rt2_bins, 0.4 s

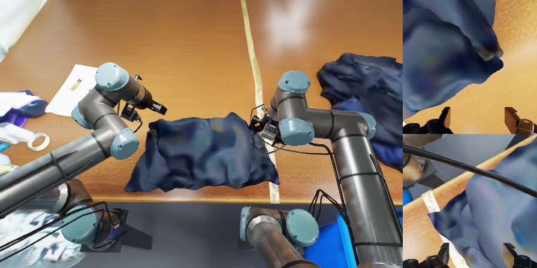R 304 -271 295, 0 0 -100, 49 87 0, 74. L 428 162 320, 36 -19 -91, 45 89 0, 75. Camera -100 -21 1004, 51 -1 -86, 1 -100 1

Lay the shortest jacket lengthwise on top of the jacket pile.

0 131 117 137 128 128 128 38 131 139 138 128 128 128 36
